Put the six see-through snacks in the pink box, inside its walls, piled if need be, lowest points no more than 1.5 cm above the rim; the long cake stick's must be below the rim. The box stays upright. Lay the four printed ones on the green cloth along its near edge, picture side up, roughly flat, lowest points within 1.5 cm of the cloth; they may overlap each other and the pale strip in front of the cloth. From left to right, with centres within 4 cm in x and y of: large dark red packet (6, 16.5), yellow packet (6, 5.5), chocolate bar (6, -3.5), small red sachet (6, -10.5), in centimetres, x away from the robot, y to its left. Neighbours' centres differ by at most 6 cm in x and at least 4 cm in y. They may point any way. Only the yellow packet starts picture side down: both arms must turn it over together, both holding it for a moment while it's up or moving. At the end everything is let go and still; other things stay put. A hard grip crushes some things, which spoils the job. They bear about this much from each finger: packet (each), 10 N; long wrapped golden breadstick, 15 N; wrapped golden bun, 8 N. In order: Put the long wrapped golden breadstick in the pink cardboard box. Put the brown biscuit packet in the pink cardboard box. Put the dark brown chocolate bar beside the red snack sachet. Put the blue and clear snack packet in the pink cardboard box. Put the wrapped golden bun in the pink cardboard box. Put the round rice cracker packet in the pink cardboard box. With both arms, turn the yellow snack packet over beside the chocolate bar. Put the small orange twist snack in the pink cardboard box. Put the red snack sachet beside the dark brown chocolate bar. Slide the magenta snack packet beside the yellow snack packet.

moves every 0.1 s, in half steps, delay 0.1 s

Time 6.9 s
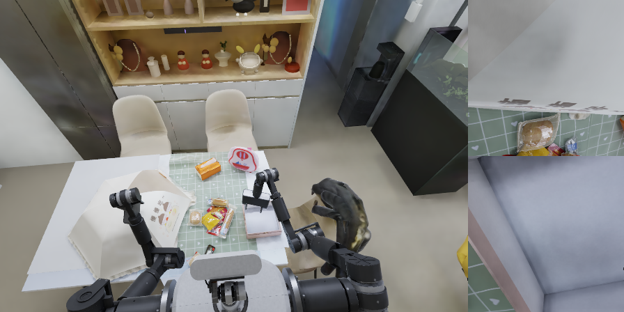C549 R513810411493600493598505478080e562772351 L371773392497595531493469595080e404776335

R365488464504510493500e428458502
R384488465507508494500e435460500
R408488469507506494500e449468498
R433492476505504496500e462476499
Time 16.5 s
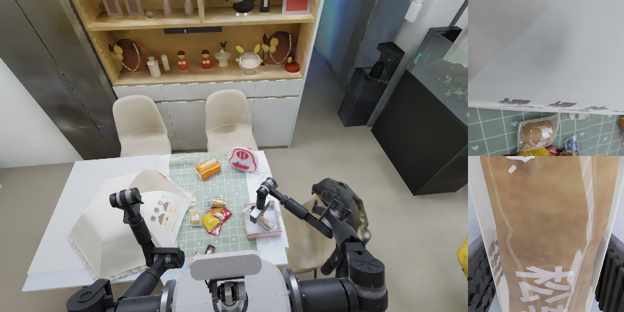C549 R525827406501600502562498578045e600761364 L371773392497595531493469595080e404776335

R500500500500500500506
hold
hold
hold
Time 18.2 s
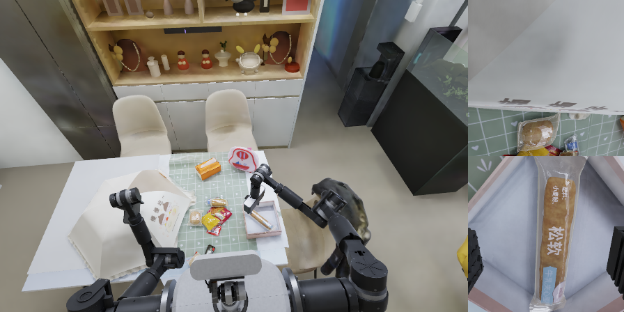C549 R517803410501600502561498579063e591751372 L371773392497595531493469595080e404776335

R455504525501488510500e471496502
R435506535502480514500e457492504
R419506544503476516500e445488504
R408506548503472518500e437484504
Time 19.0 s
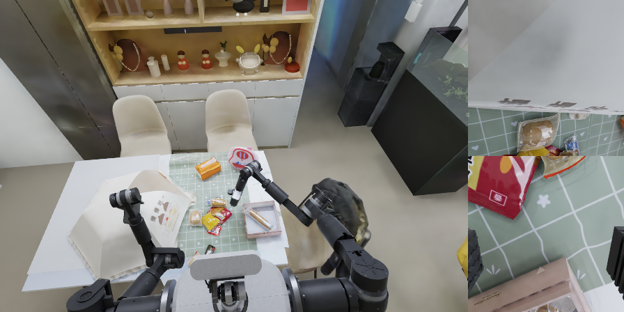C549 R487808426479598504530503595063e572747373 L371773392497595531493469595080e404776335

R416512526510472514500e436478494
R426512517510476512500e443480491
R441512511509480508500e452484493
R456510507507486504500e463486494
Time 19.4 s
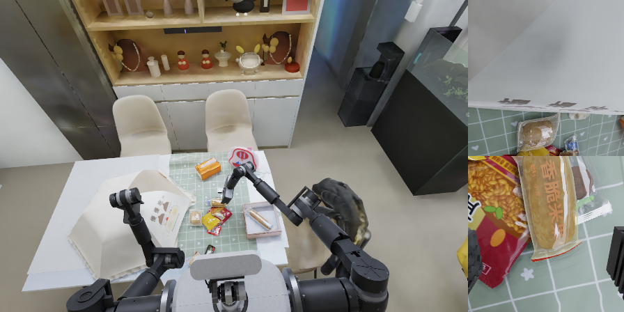C549 R471811432468595506510497599063e560743372 L371773392497595531493469595080e404776335

R473504501503492503500e478492496
R489500499e491498498
hold
hold
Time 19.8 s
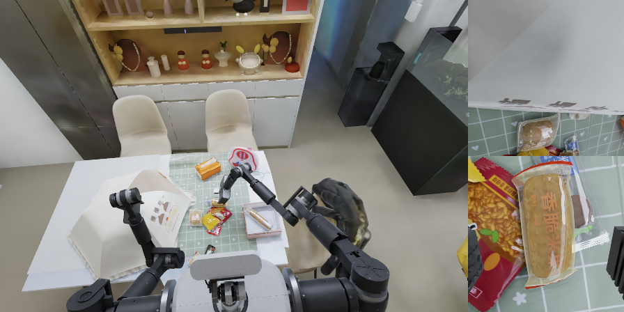C549 R467811432466594506505495600063e556741371 L371773392497595531493469595080e404776335

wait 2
R499510504500498500500e493500498
R501534510502492499500e481500491
R502554506500488500500e471502487
R501548498498490501500e474500489
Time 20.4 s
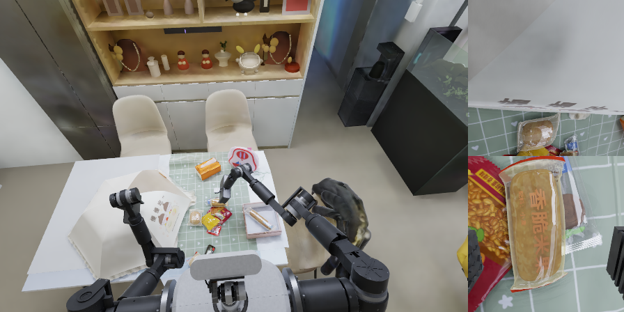C549 R467815435466594507500493600063e554741370 L371773392497595531493469595080e404776335

R498524494e486500494
R499506496
hold
hold
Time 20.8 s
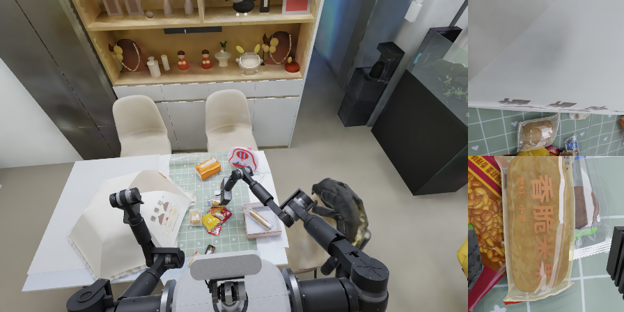C549 R467820434466594504497494600063e551741369 L371773392497595531493469595080e404776335

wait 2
R496510501
R492522500
R489526497
R487526498
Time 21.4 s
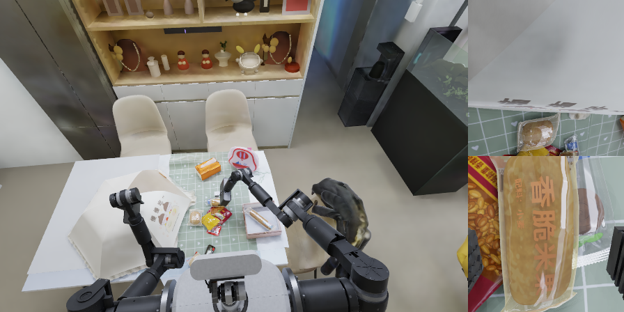C549 R466823434466594504497494600063e549739368 L371773392497595531493469595080e404776335

R487526498e454450499
R491514498e463456500
R498500501501500496495
R498498501499500498495
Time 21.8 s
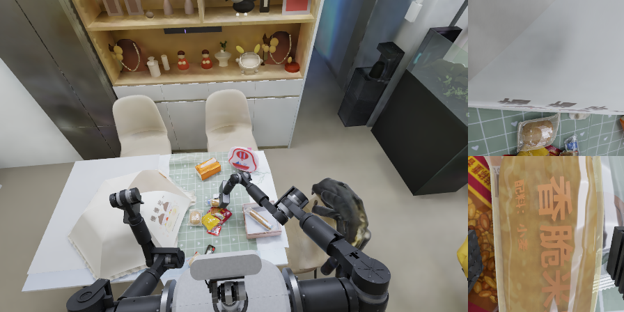C549 R465828433466594504497495600062e543733368 L371773392497595531493469595080e404776335

R496496499498500501494e499510496
R498498499498500501494e506518498
R496498499499502502494
R501502498500500500494
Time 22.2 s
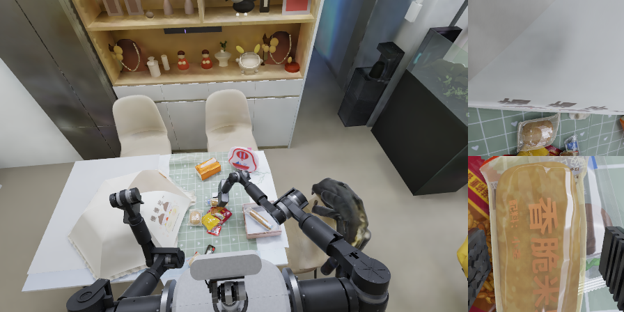C549 R463826434466594504497494600054e541732368 L371773392497595531493469595080e404776335

R504502501500500500494
R501500504500500500494e498494501
R501498502500500500494e496490501
R502498499500500500494
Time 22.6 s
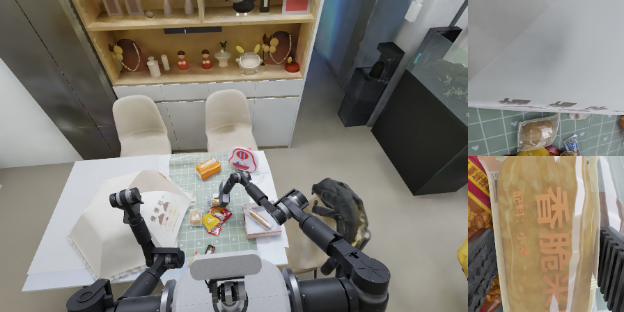C549 R465828434466594504497495600046e542733368 L371773392497595531493469595080e404776335

R501500502502500499495
Re496492501
Re494490502
hold
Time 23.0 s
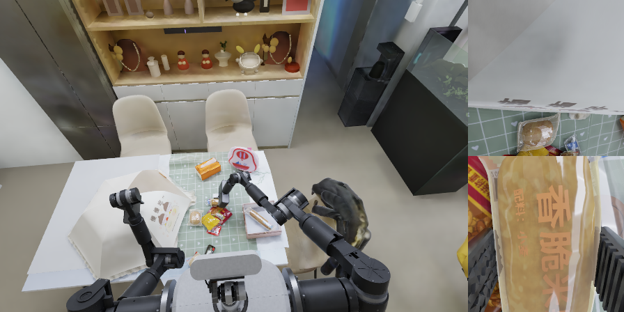C549 R464828434466594504498495600043e543734368 L371773392497595531493469595080e404776335

R498460499
R498420499
R513418500
R520424496
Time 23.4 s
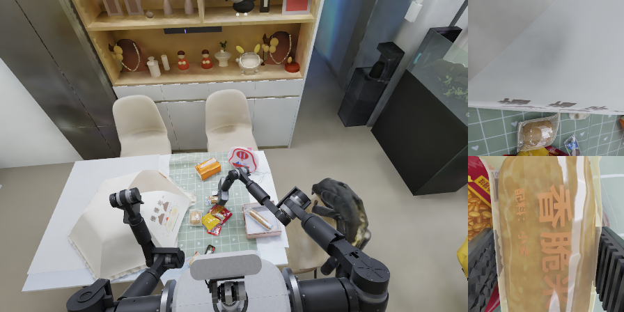C549 R464817433467594504498495600043e548737369 L371773392497595531493469595080e404776335

R535432492
R547440482
R532470489
R510498497
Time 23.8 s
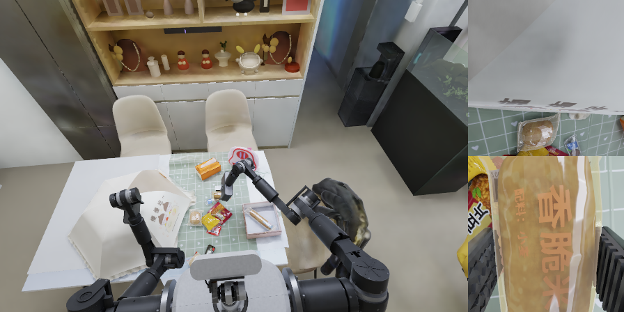C549 R471802432466594505498494600043e559742372 L371773392497595531493469595080e404776335

R499504496
R498502494
R496502495
R496502495
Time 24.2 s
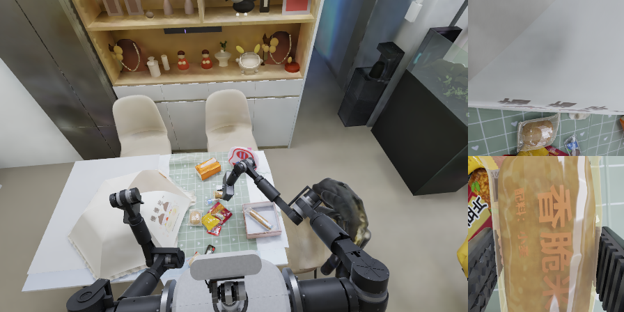C549 R472802432466594505498494600043e561742372 L371773392497595531493469595080e404776335

hold
hold
hold
hold
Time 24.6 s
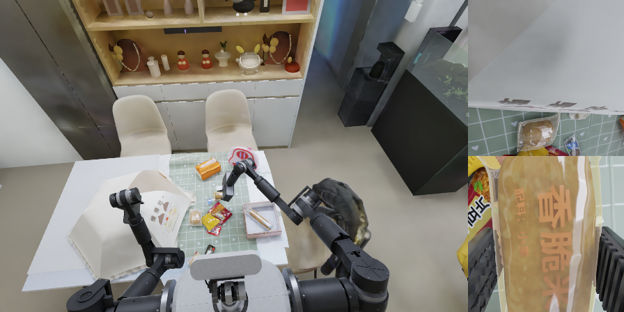C549 R471803431467594505497494600043e562743372 L371773392497595531493469595080e404776335

hold
R506502500498502501500e504502501
R521502502498508501500e521514500
R543504504497516503500e541530498
R566508504495524504500e563544494
R590512501494530502500e582554489
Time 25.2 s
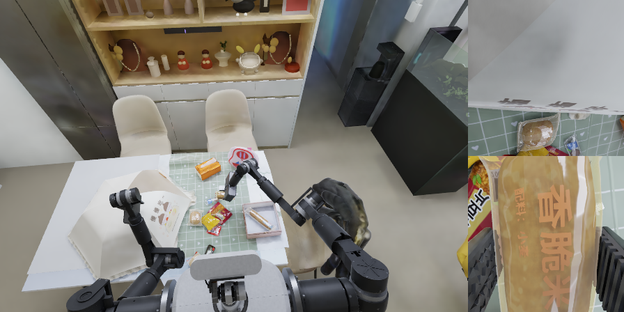C549 R477803431466594506506496600043e567746372 L371773392497595531493469595080e404776335

R607514496494532502500e594560481
R619516488494536502500e607562473
R629516477496538499500e613560465
R632514466498536499500e615554458
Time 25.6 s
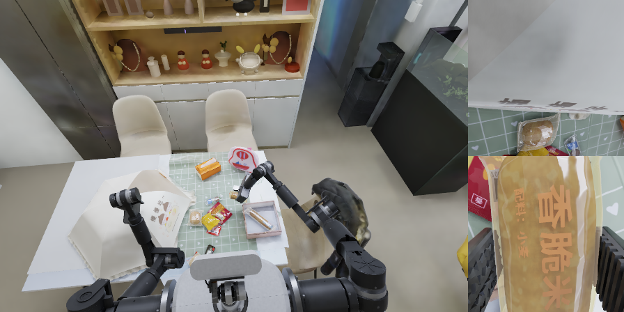C549 R498804429466594510531501595043e586757368 L371773392497595531493469595080e404776335

R629514458497534497500e612546455
R623514452498530494500e605536453
R608510450499526496500e593528454
R590508453501522496500e578520459
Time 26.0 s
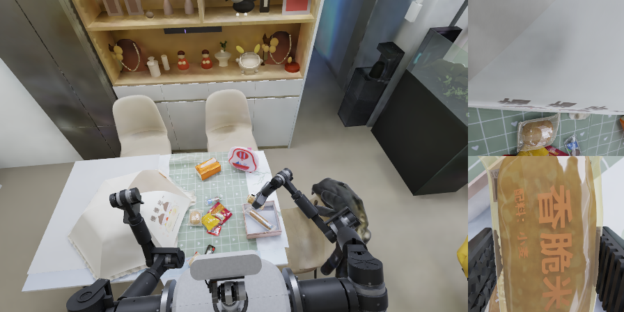C549 R522806420471594516553501585043e607766359 L371773392497595531493469595080e404776335

R566506462501516496500e558514469
R539504476499508498500e534506480
R516502491e514502492
R506502498
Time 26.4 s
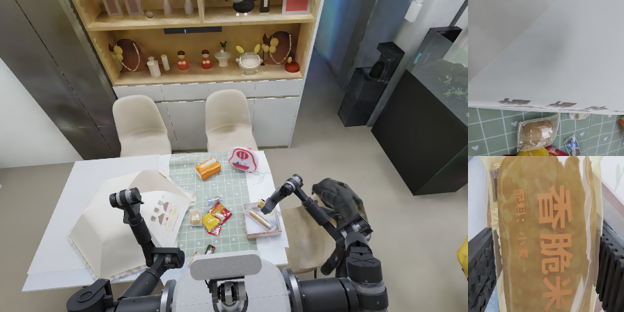C549 R534806413475595519561500579043e617769354 L371773392497595531493469595080e404776335

hold
hold
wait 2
R500510500
R500524500
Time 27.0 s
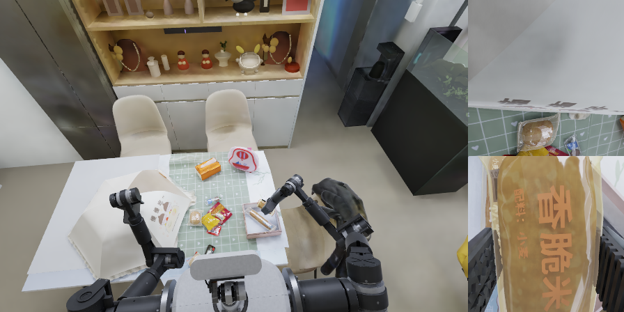C549 R534807413475595519561501579043e618769353 L371773392497595531493469595080e404776335

R500530500
R499530498
R501530498499500498500
R501520498
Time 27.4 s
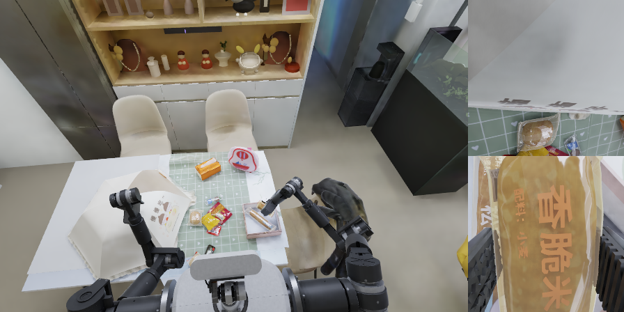C549 R534812414474595520562500579043e618771351 L371773392497595531493469595080e404776335

R499518498
R500524500
R500530500
R499532498e507502494
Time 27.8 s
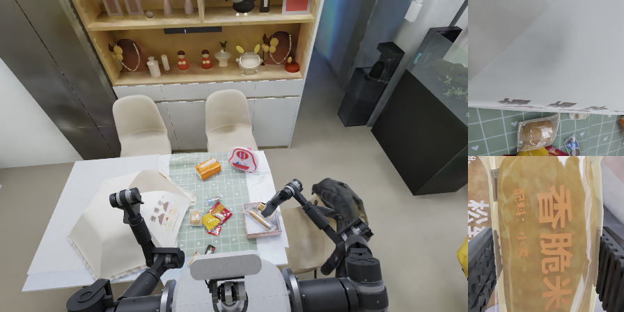C549 R534816414475595520562500579043e618772350 L371773392497595531493469595080e404776335

R499530498e507500496
R504518499
R502506499499500498512
R500502500502500499512
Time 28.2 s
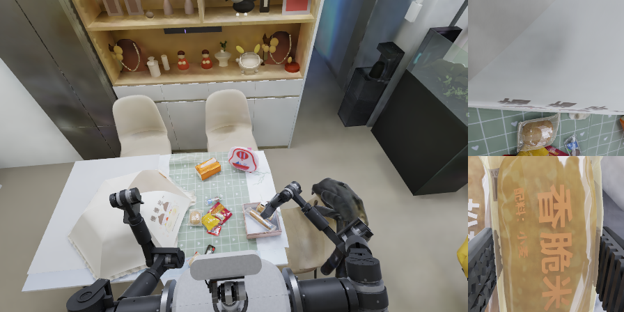C549 R534821414475595520561500579047e619772349 L371773392497595531493469595080e404776335

R500500500502500499505
hold
hold
hold
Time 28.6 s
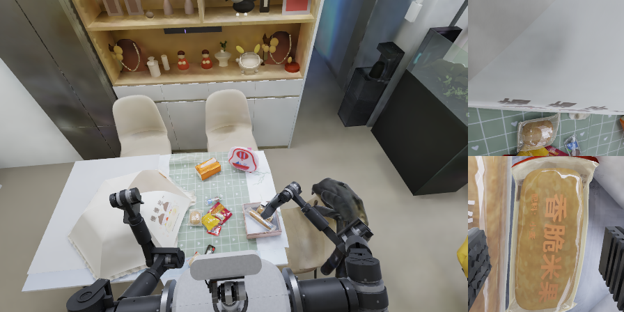C549 R534821414476595520561499579055e619772349 L371773392497595531493469595080e404776335

R508466493
R518430484
R536410489
R549402496
R534442503
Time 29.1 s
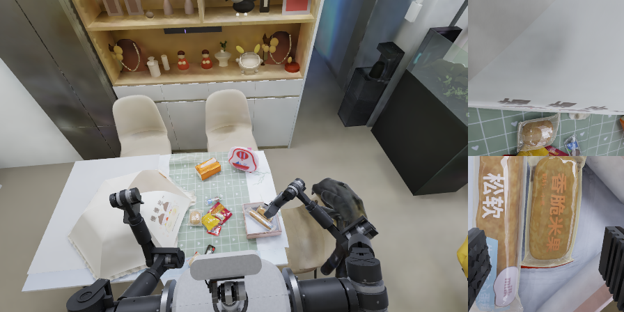C549 R539809409476595518561501579055e623769351 L371773392497595531493469595080e404776335

R512482505
R501496502
hold
hold
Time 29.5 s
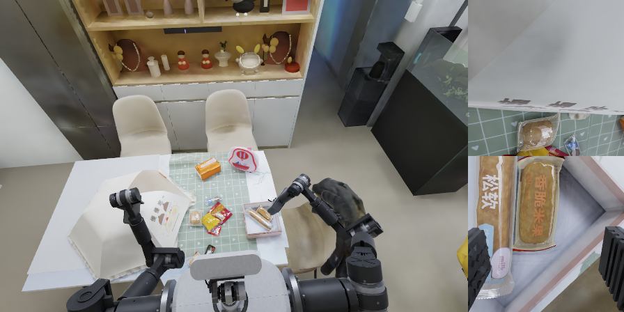C549 R542802411476595520561499579055e627765353 L371773392497595531493469595080e404776335

R519496488495500497500e513492500
R564484456488500487500e540472503
R616468425480500475500e572448504
R646456408478500467500e586432502
R642454415480500468500e580434497
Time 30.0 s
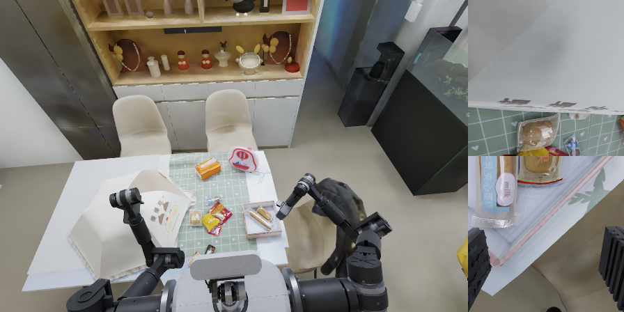C549 R558799397488599507562502579055e635760353 L371773392497595531493469595080e404776335

R600466444487500477500e555454495
R544484481497500488500e522478498
R508496498
hold
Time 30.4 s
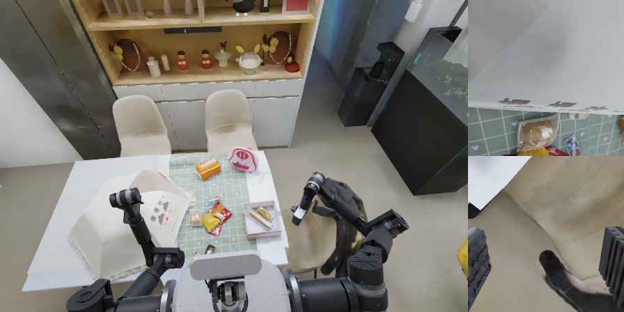C549 R575794388501600499562500579055e645751352 L371773392497595531493469595080e404776334

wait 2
L508504500499506502500e501504496
L534514501496526509500e503512482
L570530498492550517500e509524466
L605550490488572522500e514534448
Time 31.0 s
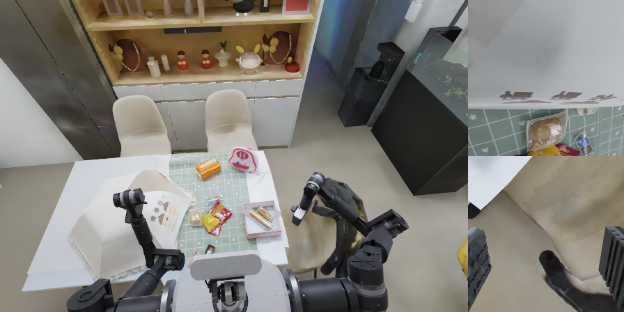C549 R574794388501600499562500579055e645751352 L376774392497595530508470595080e404778332

L636568475483590526500e520540434
L662584455481602526500e523542422
L680596431478610523500e527542415
L685602405474610518500e529538413
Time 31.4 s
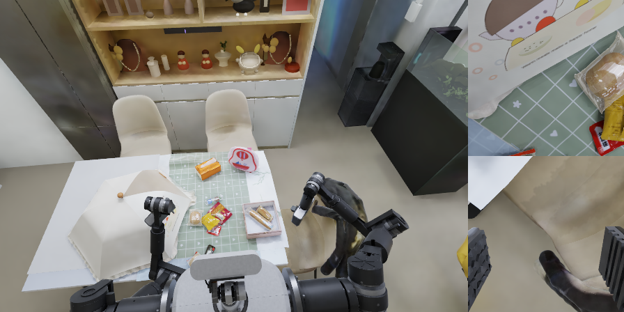C549 R574794388501600500562500579055e645751352 L406788386497598521572487568080e408785319

L677598386474606512500e529530414
L660586377475598507500e529524421
L636570379478584504500e526518430
L601552398484562501500e520512446
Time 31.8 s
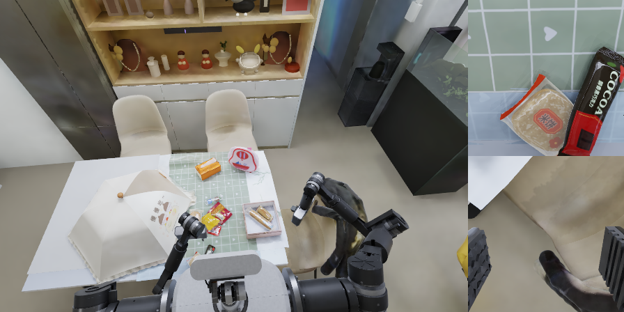C549 R574794388501600500562500579055e645751352 L441806364499600504600501500080e414791304

L558530435490536501500e511508466
L521512473496514501500e504502486
L505502494
hold
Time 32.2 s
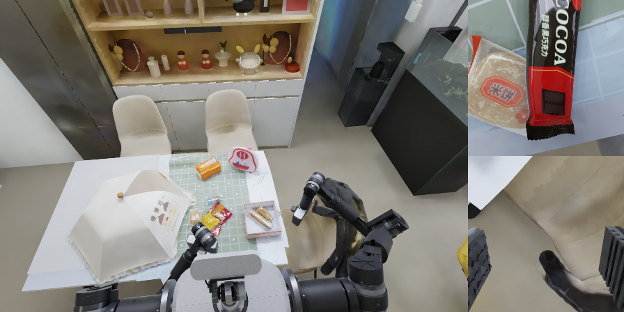C549 R574794388501600500562500579055e645751352 L452811353499600498597500477080e416792297

hold
hold
L500500500500500500478
L500502500500500500478
L500500500500500500491
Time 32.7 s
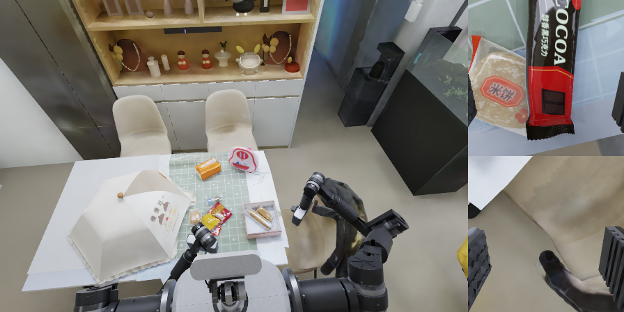C549 R574794388501600500562500579055e645751352 L452812353499600498597500477065e416792297

hold
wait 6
L506520505e496502495
L511566518500502500500e485508484
L512600521500504500500e476514474
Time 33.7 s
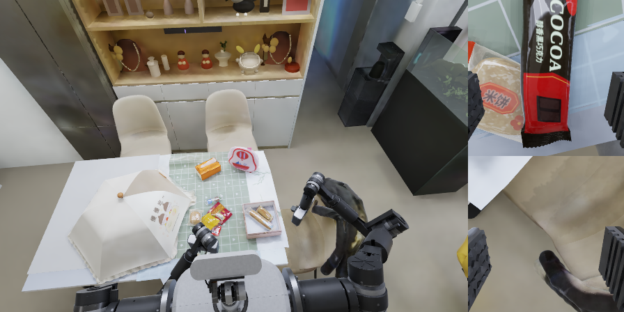C549 R574794388501600500562500579055e645751352 L454815354500600499597500476060e415792297

L503586512e478512475
L496542501e490506486
L498510499
hold
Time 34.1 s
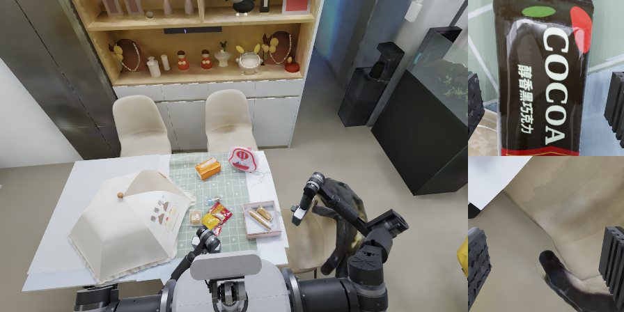C549 R574794388501600500562500579055e645751352 L455828356500600499597500475060e412794293

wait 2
L500502500
L500504500
L500504500e468502518
L500506500e461502522
L492506507
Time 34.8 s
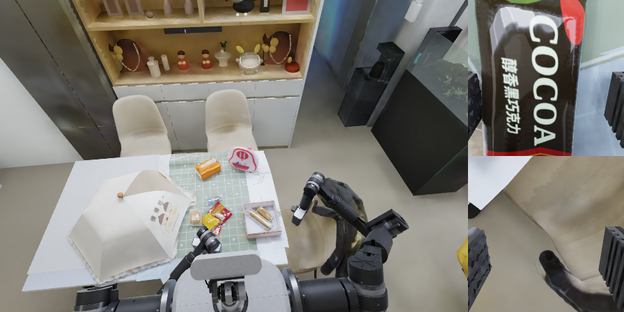C549 R574794388501600500562500579055e645751352 L455829355500600497597499475060e410794294

L497506503
L500504500e473500514
L500504500e466500520
L493502504
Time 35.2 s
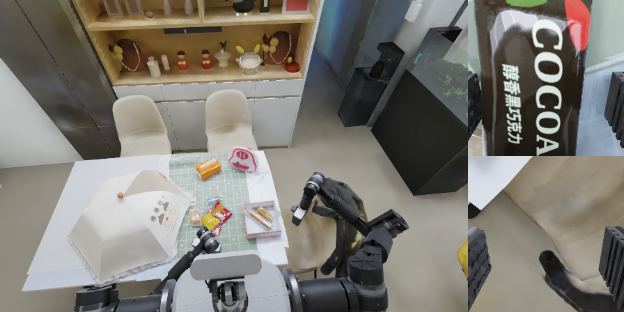C549 R574794388501600500562500579055e645751352 L455830356500600498597499475060e406794297

L495502504
L499504502
L500506500502500499500e475498514
L500506500e471498517
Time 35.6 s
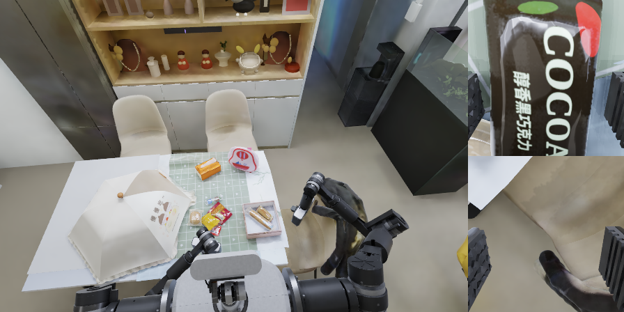C549 R574794388501600500562500579055e645751352 L455831356500600498597500475060e403794299

L495504504
L497504503
L500506500
L500506500e481496514
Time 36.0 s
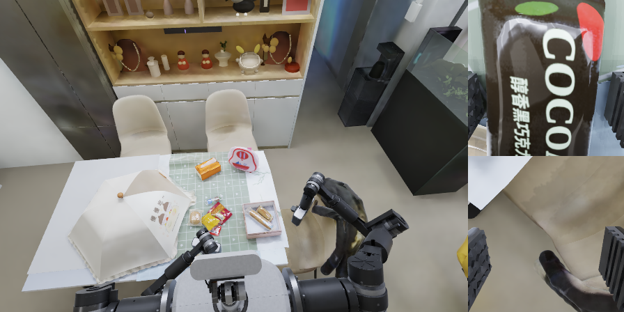C549 R574794388501600500562500579055e645751352 L455832356500600499597500475060e400794300

Le478496519
L495502504
L498504501
L498504501
